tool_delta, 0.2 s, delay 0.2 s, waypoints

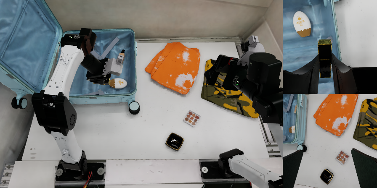R 261 594 433, -20 44 87, 95 30 7, 95. L -179 752 523, 44 90 3, -12 9 -99, 22. Camera 955, -1 86 51, 100 1 0

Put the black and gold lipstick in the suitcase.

R500500500 L444462503497499496478
